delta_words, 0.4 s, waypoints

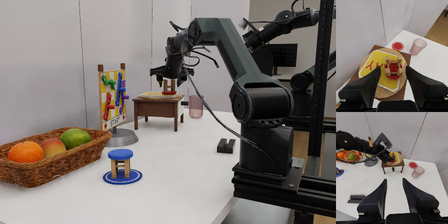R 231 2 1171, -83 53 19, 22 0 97, 39. L 6 105 1207, -12 64 76, 99 1 16, 63. Camera 282, 0 18 98, 100 0 0

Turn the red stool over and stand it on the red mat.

R right 0 tipaway 0 open 1 L right 1 up 2 away 1 tipaway 1 cw 1 close 6
